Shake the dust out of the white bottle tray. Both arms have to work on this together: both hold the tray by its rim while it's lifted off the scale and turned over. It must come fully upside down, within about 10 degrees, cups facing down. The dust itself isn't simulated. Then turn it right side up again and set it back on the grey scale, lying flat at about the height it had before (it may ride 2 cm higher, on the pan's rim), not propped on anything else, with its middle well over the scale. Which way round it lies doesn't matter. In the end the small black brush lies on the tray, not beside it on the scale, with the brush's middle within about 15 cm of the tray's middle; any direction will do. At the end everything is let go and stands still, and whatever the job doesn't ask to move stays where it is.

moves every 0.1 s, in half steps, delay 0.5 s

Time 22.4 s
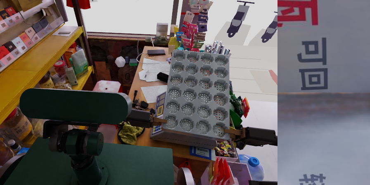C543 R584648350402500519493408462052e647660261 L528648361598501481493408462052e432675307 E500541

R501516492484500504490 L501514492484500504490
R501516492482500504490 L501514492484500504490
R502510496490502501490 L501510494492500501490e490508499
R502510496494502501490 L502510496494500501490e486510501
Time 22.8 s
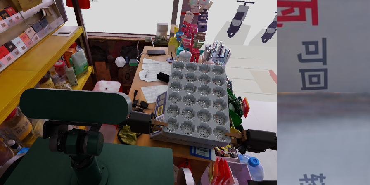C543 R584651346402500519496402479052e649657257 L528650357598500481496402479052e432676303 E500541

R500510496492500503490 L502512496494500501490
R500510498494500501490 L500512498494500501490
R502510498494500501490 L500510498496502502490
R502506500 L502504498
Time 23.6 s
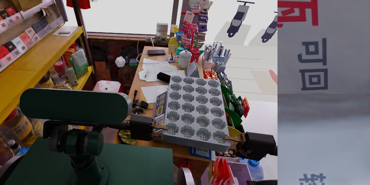C543 R584656344402500520499400498052e649656254 L528655356598500481500400498052e431678300 E500541

R500506498 L500506500500500500490e490506503
R500506500 L500506498e488508503
R502506500500500500490 L500508498
hold
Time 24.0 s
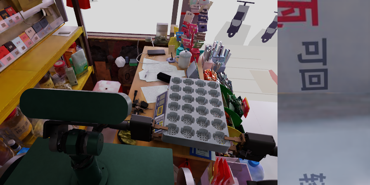C543 R584657344402500520500400499052e649656254 L528656355598500481500400499052e430678300 E500541

R500504500
R500504500 L500502500
R500504500 L500504500
R500506500 L500506500
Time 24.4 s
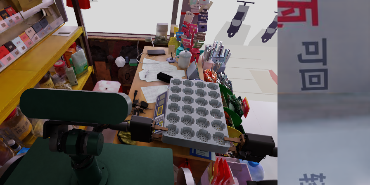C543 R584658344402500519500400500052e649656254 L528658355598500481500400500052e429679300 E500541

R500506500 L502506500
R500504500 L500506500
R500504500 L500506500
R500506500 L500506500
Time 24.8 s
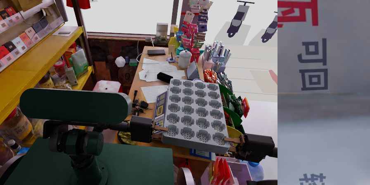C543 R584658344402500519500400500052e649656254 L528658355598500481500400500052e429679300 E500541

R502506500 L500504500
hold
hold
hold
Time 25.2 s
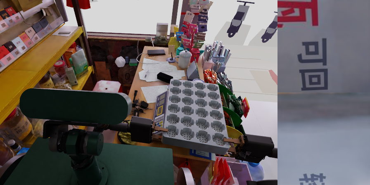C543 R584659344402501519499400500052e649656254 L528659355598500481500400500052e429679300 E500541

hold
hold
R500500500500502500522 L500500500500500500521
R500500500500500500522 L500500500500500500521
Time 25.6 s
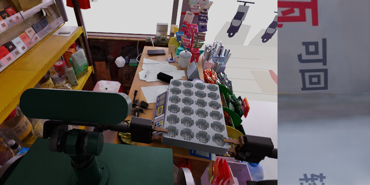C543 R584660344402500519500400499052e648656254 L528660355598500481500400499052e429679300 E500541

R500500500500500500516 L500500498498500500516
R500500502500502500505 L500500500496500500505
hold
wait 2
R512500497 L488502501
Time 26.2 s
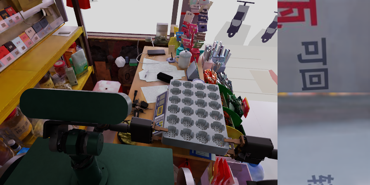C543 R584661343402501519499400500073e648656253 L528660355598500481500400498073e429679300 E500541

R524500496 L476500504
R520500496 L482500504
R520498496 L482500504
R524498496 L476498504
R518500498 L480500506
R522484496 L478486506
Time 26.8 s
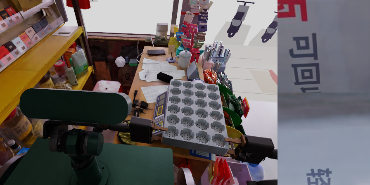C543 R586661343402500520500400500073e648656253 L527659355598500480500400498073e428680300 E500541

R529470493 L471470507
R538458494 L472458525504498504463
R541448492 L476450543507494509463
R536436495 L471434555514490519472
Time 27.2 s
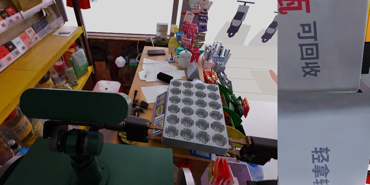C543 R590661342402500520500400500073e649655253 L523659356598500480500400498073e426681301 E500541

R528426495e510482503 L466426564519486526484
R522424496e509488505 L466420568521484526494
R518422498 L466420568523486526500
R518422496 L466420568521486528500
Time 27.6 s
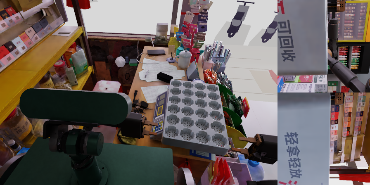C543 R598652340402500520500400500073e652651252 L516651361598504482503400497052e425680308 E500541

R516424496 L467418570521484528500
R512434499e504502520 L470428559523486526500
R510442499e498514524 L473436551521486526500
R506466499 L487464527511492515500
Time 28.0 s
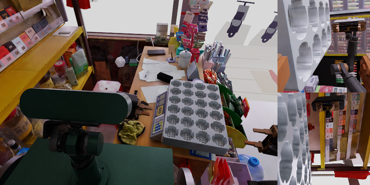C543 R603638340402500520500400501073e654647252 L510637373597523493522403487037e424674324 E500541

R502492500 L499486506
R500500500
hold
hold
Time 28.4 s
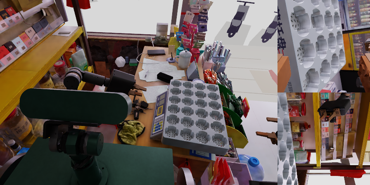C543 R607620340402500521500400501073e657643254 L502621388588545511547415476037e422659345 E500541

L505510506500498504500e500500500
L517534527503492512500e498498502
L531566551506484522500e496496504
L533598573509478533500e495492507
L523622590514474543500e495490509
L506634606523472548500e493488511
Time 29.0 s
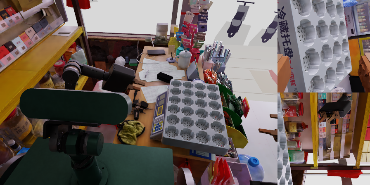C543 R607619340402500521500400500073e657643256 L502619389587547513549416475037e422655349 E500541

L483636616529472551500e493488511
L459628620533474555500e495488509
L443606618537480555500e497490506
L436580607537484549500e497492506
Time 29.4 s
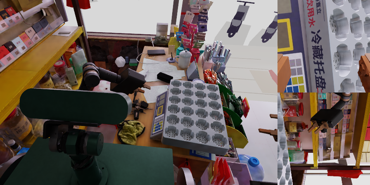C543 R607619340402500521500400500073e657643256 L508640405570565530571433479037e421653351 E500541

L436556589532488543500e496494504
L446534568525492534500e498496504
L468516539514496519500e498498502
L487506513505500506500e498500500
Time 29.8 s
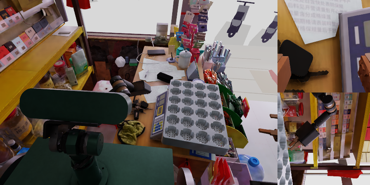C543 R607619340402500521500400500073e657643256 L501667431532574559595472483037e420651352 E500541

hold
hold
hold
hold
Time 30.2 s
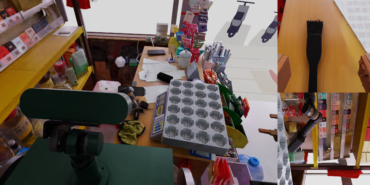C543 R607619340402500521500400500073e657643256 L491676446512567574599498486037e419650353 E500541

L501508508
L502516516
L502518516
L502518516
L502516516
L499514514
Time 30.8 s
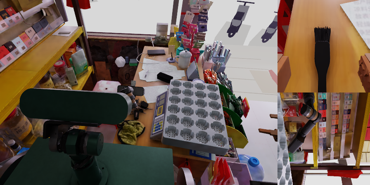C543 R607619340402500521500400500073e657643256 L490676448511565575599499486037e419650353 E500541

L501508506
L501510506
L501512508
L501512508
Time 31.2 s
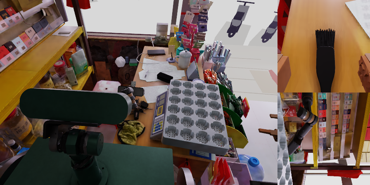C543 R607619340402500521500400500073e657643256 L490681452511565575599500486037e420649353 E500541

L501512508
L500508504
L500506504
L500508504
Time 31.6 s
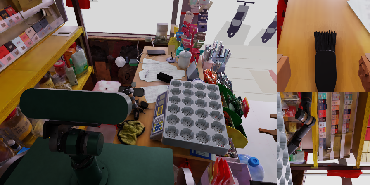C543 R607619340402500521500400500073e657643256 L490683453511565575599500486037e421648353 E500541

L500508504
L500508504
L500508502
L500506502
